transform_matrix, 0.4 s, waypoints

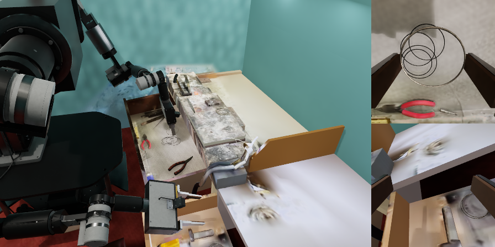R 406 -478 -10, 93 -1 -37, -14 -94 -32, 74. L 433 112 -116, 15 -2 -99, 3 -100 3, 61. Camera 245 -995 669, 19 81 -56, 97 -23 0
right matrix: 0.345 -0.137 0.928 0.406 -0.347 -0.938 -0.009 -0.478 0.872 -0.319 -0.371 -0.010; gripper: 0.074
left matrix: 0.989 0.032 0.148 0.433 0.035 -0.999 -0.020 0.112 0.147 0.025 -0.989 -0.116; gripper: 0.061

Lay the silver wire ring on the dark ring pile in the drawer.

left matrix: 0.988 0.006 0.153 0.428 0.006 -1.000 0.001 0.131 0.153 0.000 -0.988 -0.176; gripper: 0.058
